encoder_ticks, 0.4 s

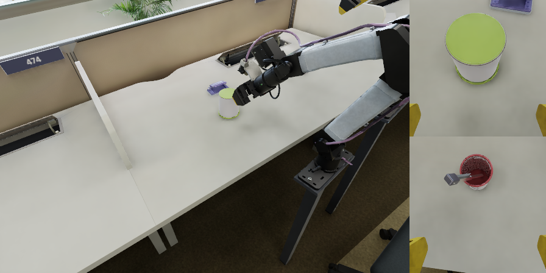R joints -12 78 98 -82 -6 -12, 283 -270 315, 47 1 -88, 3 -100 0, 94. L joints 2 69 40 -17 1 1, 335 236 138, 69 0 -72, 0 -100 0, 94. Camera -149 774 612, 60 -41 -69, -63 -77 -9
1913,2936,3162,1111,1975,1914,94,2071,2837,2507,1852,2063,2062,94

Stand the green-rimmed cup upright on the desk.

1913,2936,3162,1111,1975,1914,94,2075,2897,2494,1952,2065,2065,94
